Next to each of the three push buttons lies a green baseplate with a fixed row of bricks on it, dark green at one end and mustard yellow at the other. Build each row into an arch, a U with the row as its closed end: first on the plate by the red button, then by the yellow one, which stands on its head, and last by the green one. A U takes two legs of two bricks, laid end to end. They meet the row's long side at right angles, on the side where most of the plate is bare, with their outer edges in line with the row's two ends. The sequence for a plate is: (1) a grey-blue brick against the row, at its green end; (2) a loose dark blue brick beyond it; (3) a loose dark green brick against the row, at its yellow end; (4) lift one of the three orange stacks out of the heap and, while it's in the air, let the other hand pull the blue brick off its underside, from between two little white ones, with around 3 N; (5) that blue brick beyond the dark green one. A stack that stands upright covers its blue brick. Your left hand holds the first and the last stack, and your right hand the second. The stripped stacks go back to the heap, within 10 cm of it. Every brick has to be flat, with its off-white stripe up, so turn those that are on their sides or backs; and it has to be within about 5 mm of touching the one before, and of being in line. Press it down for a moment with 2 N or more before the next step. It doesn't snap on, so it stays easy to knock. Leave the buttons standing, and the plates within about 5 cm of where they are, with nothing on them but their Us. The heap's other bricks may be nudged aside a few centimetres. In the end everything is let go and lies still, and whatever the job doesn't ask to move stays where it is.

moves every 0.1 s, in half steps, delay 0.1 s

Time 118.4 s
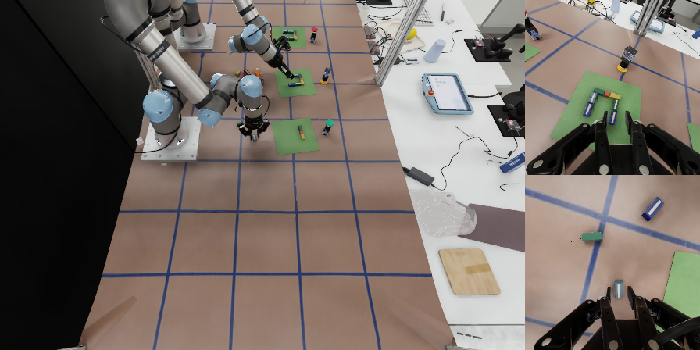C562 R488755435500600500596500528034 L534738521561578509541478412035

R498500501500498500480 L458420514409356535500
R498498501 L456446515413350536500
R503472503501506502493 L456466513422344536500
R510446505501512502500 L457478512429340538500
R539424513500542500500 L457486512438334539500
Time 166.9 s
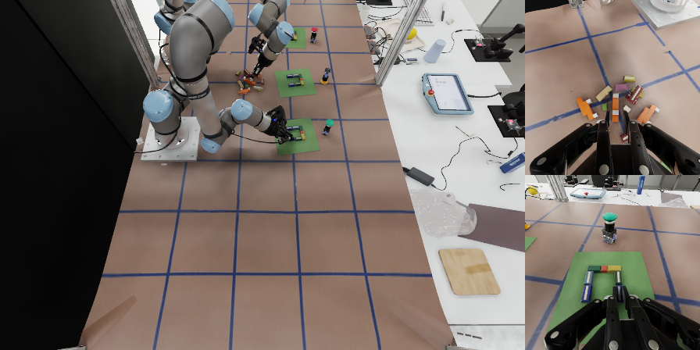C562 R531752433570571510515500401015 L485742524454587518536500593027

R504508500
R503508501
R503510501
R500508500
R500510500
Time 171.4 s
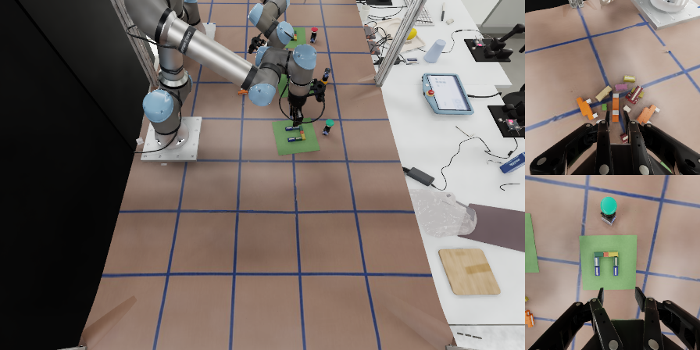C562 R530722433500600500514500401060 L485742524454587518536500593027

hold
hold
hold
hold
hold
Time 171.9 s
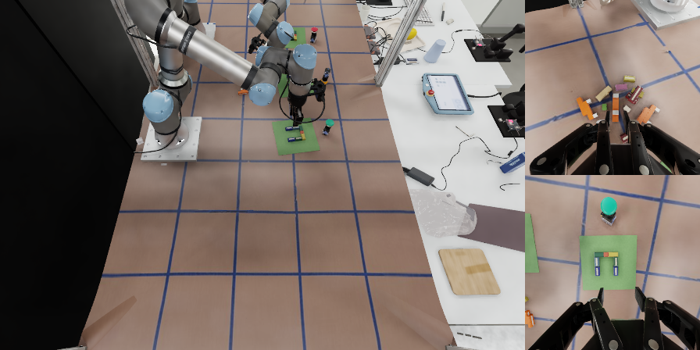C562 R530722433500600499514500401060 L485742524454587518536500593027

hold
hold
hold
hold
hold
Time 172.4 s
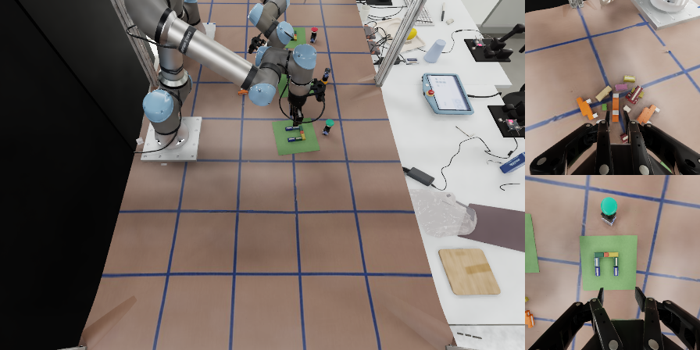C562 R530722433500600500514500401060 L485742524454587518536500593027

hold
hold
hold
hold
hold
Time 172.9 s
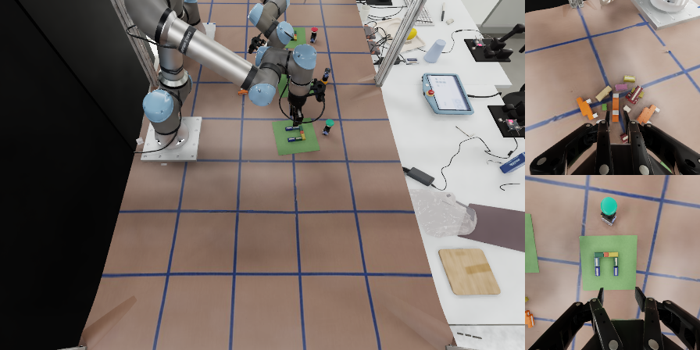C562 R530722433500600500514500401060 L485742524454587518536500593027

done
